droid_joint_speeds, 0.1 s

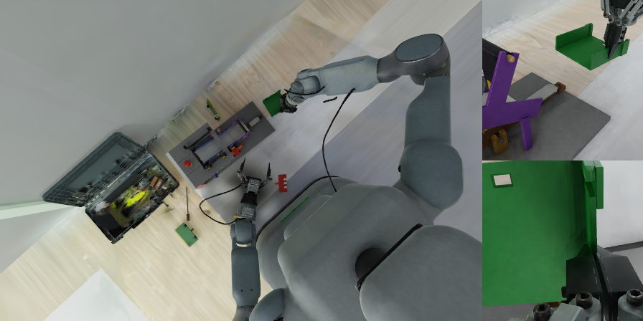R joints 1 36 -83 83 -148 22 28, 390 -279 86, 4 21 -98, -98 21 0, 3. L joints 87 -56 3 -101 -10 -15 14, 295 -27 229, 57 -79 -23, -81 -58 1, 100. Camera 294 68 1283, 4 -4 -100, -68 -74 0

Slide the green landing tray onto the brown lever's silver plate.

[0.02, 0.24, -0.01, 0.05, -0.07, 0.10, -0.02, 1.00, 0.00, 0.00, 0.00, 0.00, 0.00, 0.00, 0.00, 0.01]
